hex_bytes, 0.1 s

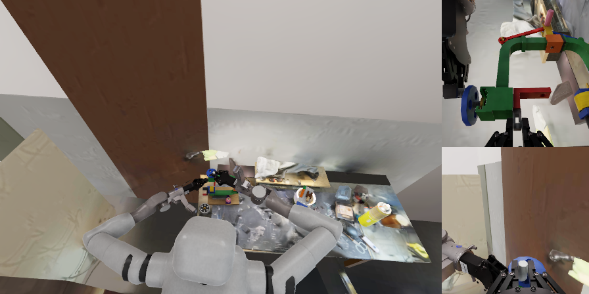R -17 891 579, -86 6 50, 51 1 86, 13. L -67 982 590, 86 2 51, -2 100 -1, 12. Camera 1193, 2 76 65, 100 -2 0

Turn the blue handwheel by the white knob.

80181B7FD800800800DB9800800800800800800FFF
